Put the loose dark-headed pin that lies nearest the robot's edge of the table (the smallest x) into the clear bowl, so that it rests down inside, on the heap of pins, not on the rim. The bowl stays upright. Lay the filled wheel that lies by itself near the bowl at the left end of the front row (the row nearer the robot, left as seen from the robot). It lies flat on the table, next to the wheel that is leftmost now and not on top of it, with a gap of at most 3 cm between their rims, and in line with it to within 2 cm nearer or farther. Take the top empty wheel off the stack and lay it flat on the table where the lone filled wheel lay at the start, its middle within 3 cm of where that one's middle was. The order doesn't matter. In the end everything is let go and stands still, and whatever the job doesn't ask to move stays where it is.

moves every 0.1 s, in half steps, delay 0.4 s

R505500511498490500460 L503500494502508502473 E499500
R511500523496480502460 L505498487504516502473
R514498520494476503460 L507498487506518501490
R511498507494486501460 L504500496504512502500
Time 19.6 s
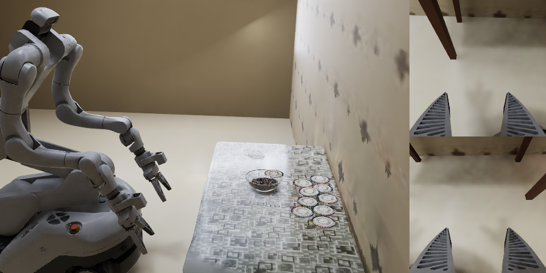C521 R444765640551586497491502400119e326663660 L454767748549587492489497401119e338663775 E500536

R509498507494486501460 L506500495504512502500
R510500521496478502472 L505500491504516502500
R514498519494476503487 L507498489504518504500
R511498505494486501500 L504500500504512502500
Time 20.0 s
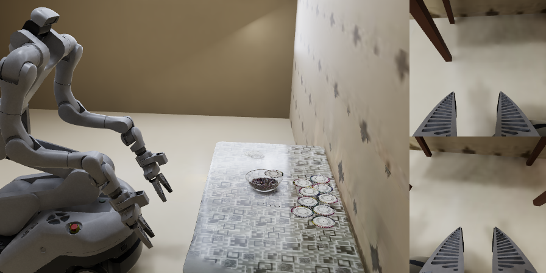C521 R446765644551586502503500400054e327663656 L454767745548587489479499402091e341662778 E500536

R511498509494482503500 L506498499506514501500
R510500521494472503500 L505498491506522503500
R513496507494478501500 L508498497506518501500
R512496503490476503500 L510498503508520501500
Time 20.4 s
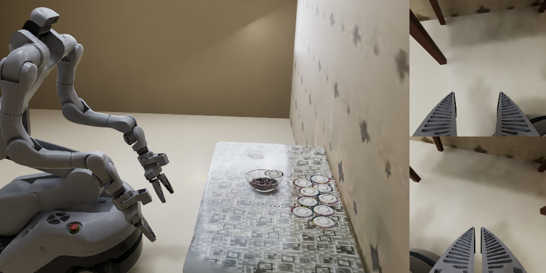C521 R448765649549587506516498401013e329664651 L455766742545588486469501405092e346662782 E500536

R511496511489468505500 L506498495511526505500
R510494501487464506500 L509494507513526505500
R509494495487464506500 L512492513513526505500
R509490491487466506500 L510492517513526505500
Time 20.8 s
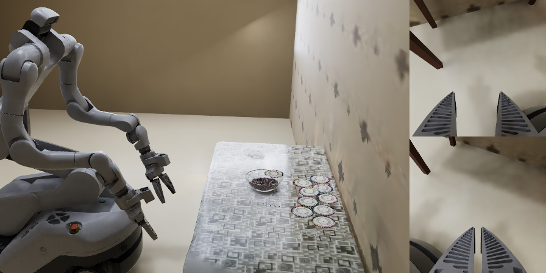C521 R448766653546588511532495406013e332664645 L456766740542589483457503410092e352660786 E500536

R511486489489466505500 L512488521515526504500
R511480487489466505500 L513484525515526506500
R516476484488464503500 L515478528513526507500
R517470486488466503500 L518474534513524505500
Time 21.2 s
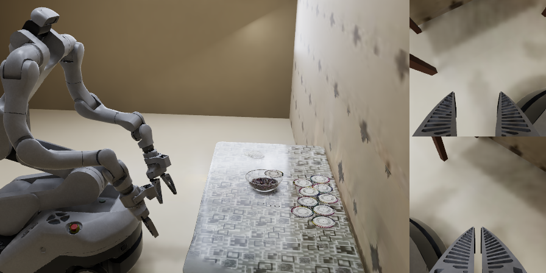C521 R448766657538591516556491418013e339662635 L456766738535592482440507421092e362656792 E500536

R519464486490468503500 L518472534513524505500
R519472490494478501500 L517478522508516501500
R517474490496484500500 L521474522508510501500
R508474497496482502500 L508474515506514503500
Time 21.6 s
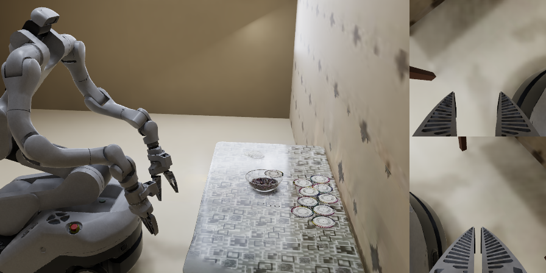C521 R447763657528594518576490436013e347658626 L456763741526595484425510435092e373650797 E500536

R512470497494478503500 L516468518506514503500
R512474497496482500500 L514474517506512503500
R515472494496486500500 L516472514504510502500
R508474499496484502500 L512468517504510502500
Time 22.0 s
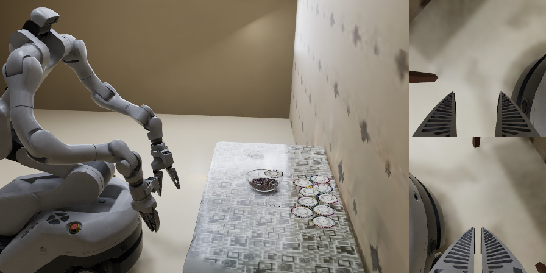C521 R448758657521596518586490451013e353654619 L456759745520597487416510446092e382644801 E500536

R512468501498484500500 L512468517504510504500
R510470499498484500500 L512468515504510504500
R508474499496486500500 L514468515506508501500
R510474499498486500500 L512468513504508502500
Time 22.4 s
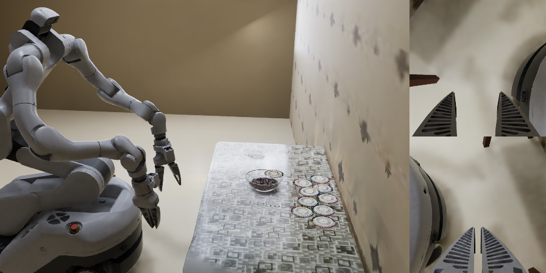C521 R448754657517597518592492462013e358651616 L457754748516598488412509454092e387638803 E500536

R508472501498486500500 L512468513502508504500
R506474499498488500500 L512466513504508502500
R506474501498488500500 L513466511504508502500e513482505
R506474501498488500500 L509466509502506502500e513482505
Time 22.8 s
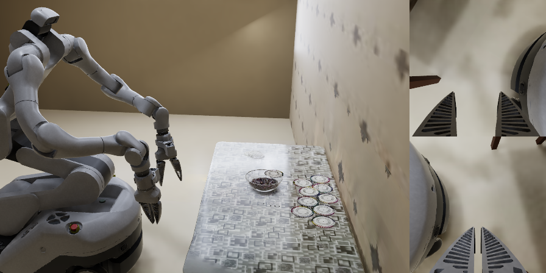C521 R449749657513597519595492471013e361648613 L458749750512599490409508460092e392633805 E500536

R508474501498488500500 L505470507502506504500
R506482499498490500500e522476483 L505476506502506502500
R506478501498490500500e522474481 L511474507500504500500
R514466498498490498500 L505472507502504502500
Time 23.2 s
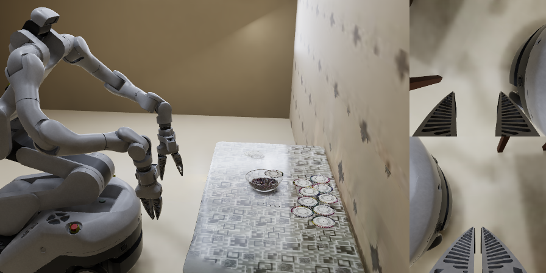C521 R449744658511598519598493479013e364645611 L459743752510599492406506465092e395628806 E500536

R510466503498488500500 L505468506
R506470501498486500500 L509466507502504502500
R508468501498488498500e522470481 L507468509e519462508
R504470502498488500500e524466479 L511466509502504500500e519460510
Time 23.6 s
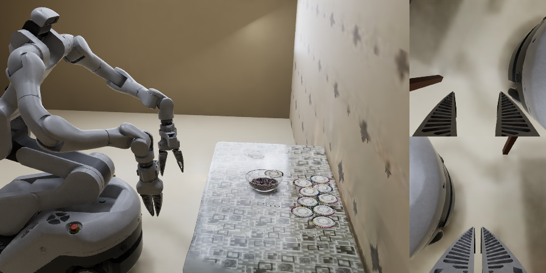C521 R449741658508598518599494486013e367642609 L459739753507599493405505468092e397625807 E500536

R514470498498492498500 L515470510
R512472501498490498500 L509472507502502500500
R502472502498488500500 L500472504500504504500
R506468499498488498500e520466484 L507468505
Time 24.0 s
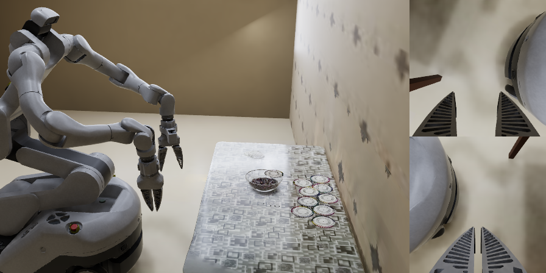C521 R448736659506598518600495495013e370638607 L459734754505600494404503471092e400620808 E500536

R504470500498488498500e522462481 L507468507502504500500
R516460498498488498500 L503468506e517456506
R512462501498488498500 L509466507502502500500e519450506
R504474502498490500500 L521464510
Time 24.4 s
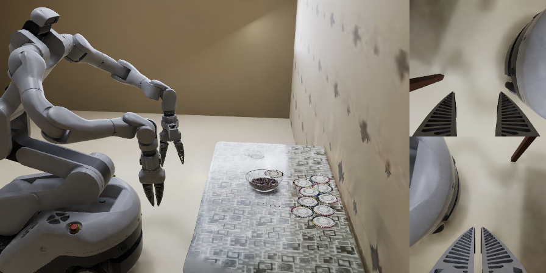C521 R449731659504599517600496502013e373634605 L460728756504600495404502473092e402615809 E500536

R504476500498490500500e519468490 L515470506502502498500
R504472500496490498500e520460486 L501472506
R516458498498490496500 L505468507502502502500
R510462499498488498500 L505468509e512458503
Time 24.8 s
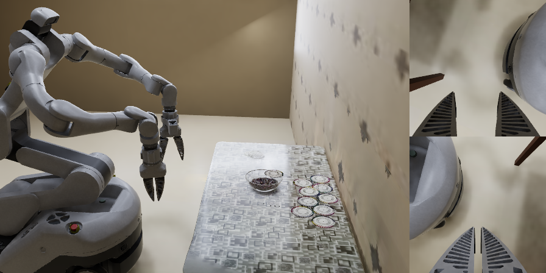C521 R450725660503599515599496510013e377628602 L460723757503600496403502475092e404608810 E500536

R502468500498488500500 L509466507502502500500e512454503
R504468500496488498500e519458490 L521458508
R504474498496490498500e519456490 L513470505
R518460498498492496500 L500476504
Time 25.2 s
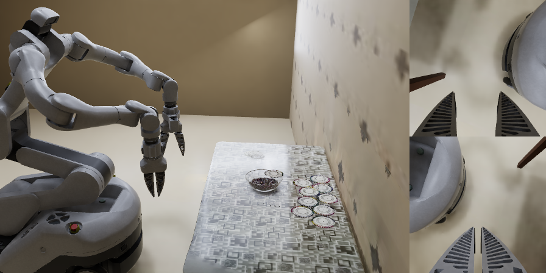C521 R450720660502599514598496517013e380623601 L459718758501600497403500477092e405604811 E500536

R507466495498490498500 L499474506500502502500e506464503
R499470494496488498500 L501472506e508458501
R501470492496490498500e515454490 L519460506
R501468494496490498500e519446490 L511464505502502498500
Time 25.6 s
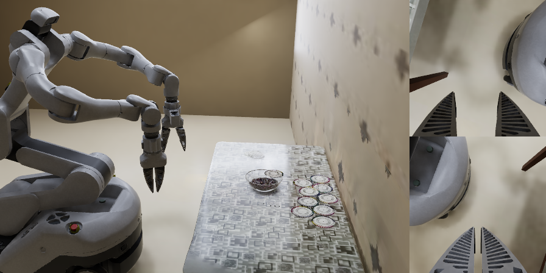C521 R450715659500599511597497524013e383617599 L462712759502600498403501478092e407597811 E500536

R519454494495490494500 L500470504
R510462497496490498500 L505470506
R501468494496488500500 L505472507e502462502
R501470494496488498500e511454495 L503474508e504458500
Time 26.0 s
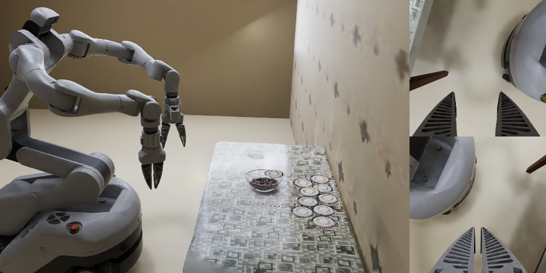C521 R448710658499600508595499531013e385611598 L461707761501600498402500479092e407591812 E500536

R501470492496490498500e513446494 L519460504
R513456494495490494500 L510464503502502498500
R507460495496488496500 L500470504
R501468494496488498500 L505470506
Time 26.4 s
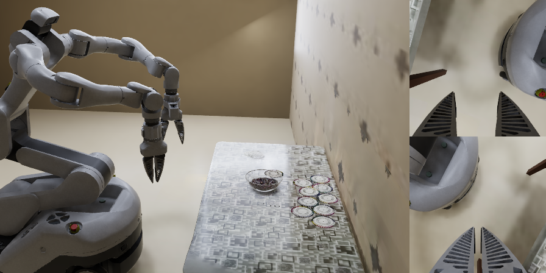C521 R448704657499600505593499538013e387605597 L460703762499600499402499479092e407587813 E500536

R501470492494490499500e510452499 L503472508e500464500
R499480494496494500500e512450501 L503482506e502464496
R514476502 L518480496
R508490501 L510490497
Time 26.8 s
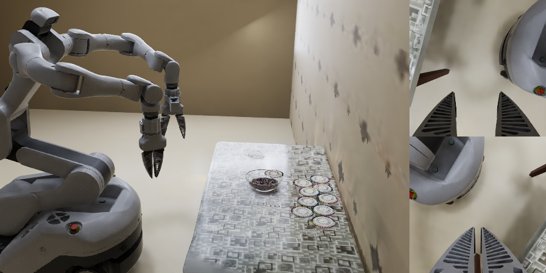C521 R449697655500600502590499545013e389597596 L461697763500600500402500480092e407581813 E500536

hold
hold
hold
B505501497
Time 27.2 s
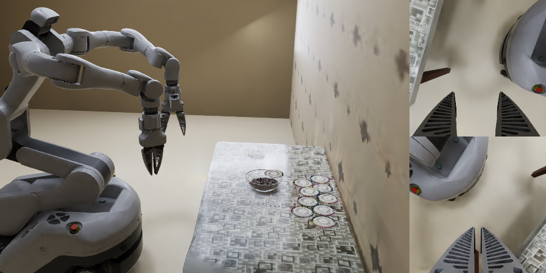C521 R449694654500600500588500548013e390591596 L461694764500600500402500479092e407577813 E500536

B510501496
B515502494
B518503494
B520504494
B521505494
B521505494
B522505494
B522505493
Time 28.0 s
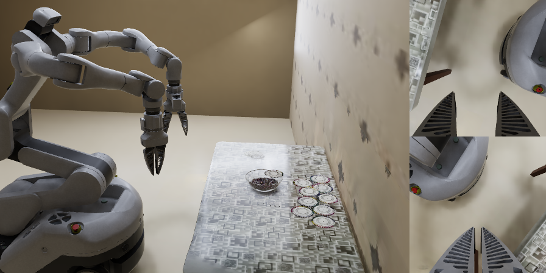C521 R451694653500600500588500547013e392591596 L465694762500600500402500481092e411577812 E500536

B522505493
B522505493
B522505494
B522506494
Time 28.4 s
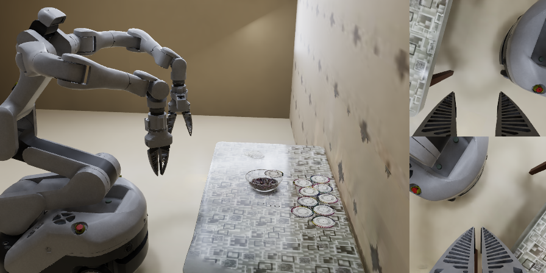C521 R455694652500600500589500546013e395591595 L470694761500600500402500481092e417577811 E500536

B522506494
B521506494
B521505493
B521505494
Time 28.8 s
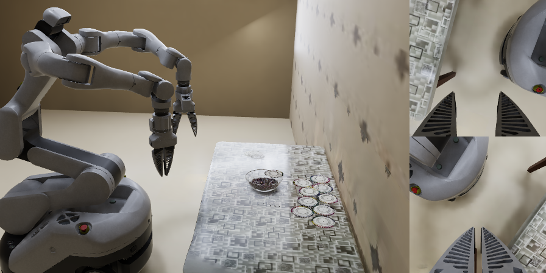C521 R460694651500600500589500545013e399591594 L476694760500600500401500483092e423577811 E500536

B521505494
B522505494
B522506493
B522506493
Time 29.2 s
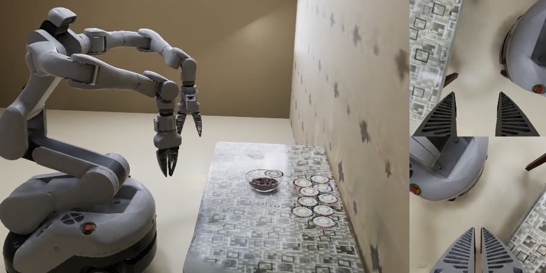C521 R464694649500600500590500544013e403591594 L482694758500600500401500484092e430577810 E500536

B522506493
B522505494
B521505494
B521505494
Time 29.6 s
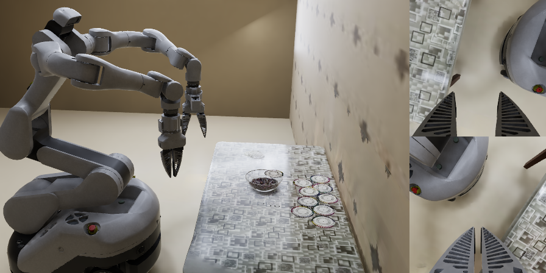C521 R468694648500600500590500543013e406591593 L487694757500600500401500485092e435577809 E500536

B521505494
B521506494
B522506493
B522506493
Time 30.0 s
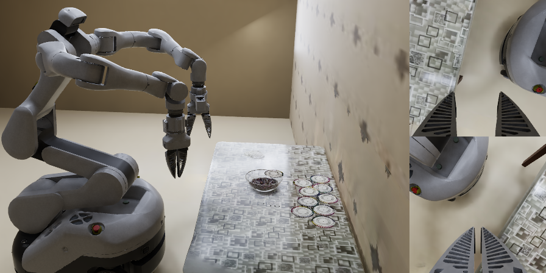C521 R473694647500600500591500542013e410591593 L493694755500600500401500486092e442577808 E500536

B522505493
B522505494
B521505494
B521505494
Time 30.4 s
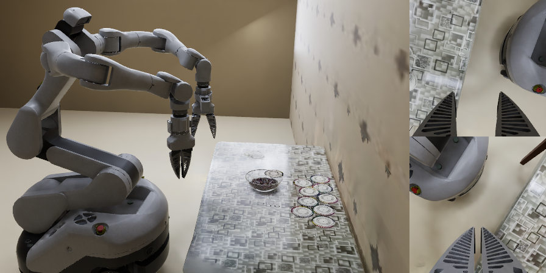C521 R477694645500600500591500540013e413591592 L498694754500600500401500488092e448577807 E500536

B521506494
B521506494
B522506493
B522506493
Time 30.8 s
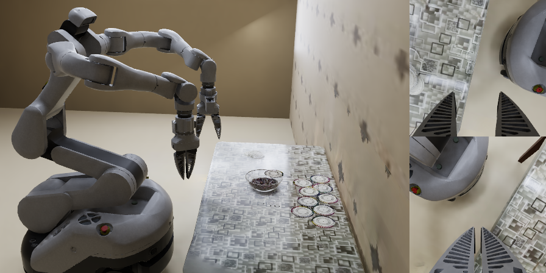C521 R482694644500600500592500539013e417591591 L505694752500600500401500489092e455577806 E500536

B522505494
B522505494
B521505494
B521505493
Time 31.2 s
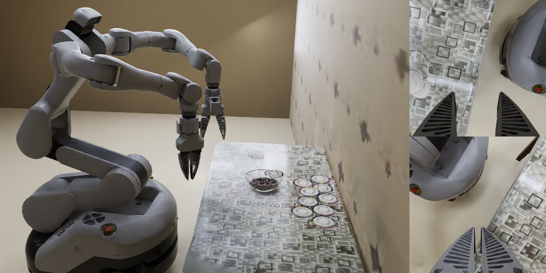C521 R485694642500600500592500538013e421591591 L509694750500600500400500490092e460577805 E500536

B521506493
B521506493
B522506494
B522506494
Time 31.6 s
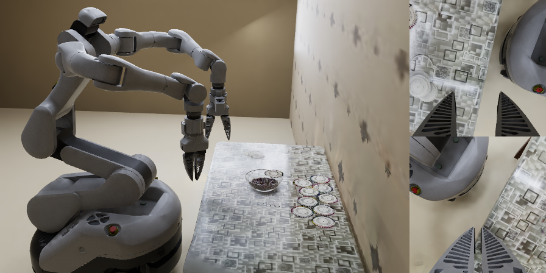C521 R490694640500600500593500537013e425591590 L516694748500600500400500491092e468577803 E500536

B522505494
B522505494
B521505494
B521505493
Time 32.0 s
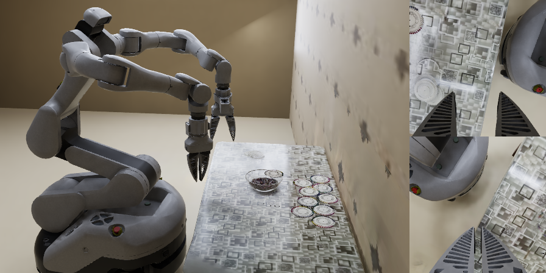C521 R494694639500600500593500536013e428591589 L520694746500600500400500493092e473577802 E500536

B521506493
B521506493
B521506494
B522506494
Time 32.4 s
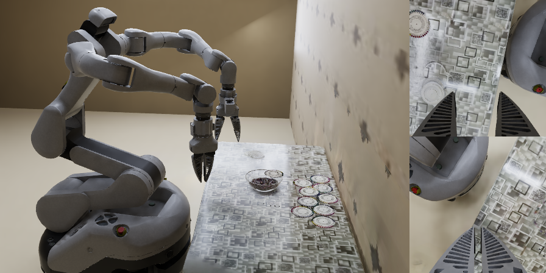C521 R498694637500600500594500535013e431591588 L526694744500600500400500494092e479577800 E500536

B522506494
B522505494
B522505494
B521505494
